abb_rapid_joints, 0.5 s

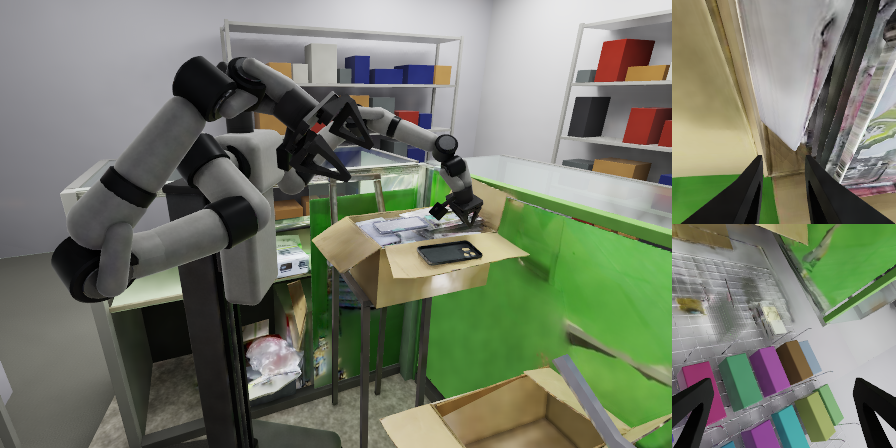R joints 41 75 125 -137 31 -38 -91, 325 -248 400, 79 3 -62, 28 88 40, 89. L joints 47 157 58 -84 -2 -34 -52, 615 315 115, 29 31 -91, -46 88 16, 26. Torso joints 720. Base. Camera 389 -792 492, -16 93 -34, 99 17 0
T_ROB_R: MoveAbsJ [40.8,75.4,125.3,-136.9,30.6,-38.1,-90.8], vmax, fine, tool0;
T_ROB_R: g_MoveTo 88.9;
T_ROB_L: MoveAbsJ [47.1,157.0,57.5,-84.5,-2.1,-34.5,-52.1], vmax, fine, tool0;
T_ROB_L: g_MoveTo 26.4;
Set_torso [720.0];
Set_base [0.0,0.0,0.0];

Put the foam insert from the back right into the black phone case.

T_ROB_L: MoveAbsJ [48.2,157.9,56.9,-82.4,-3.7,-34.7,-50.5], vmax, fine, tool0;
T_ROB_L: g_MoveTo 27.2;
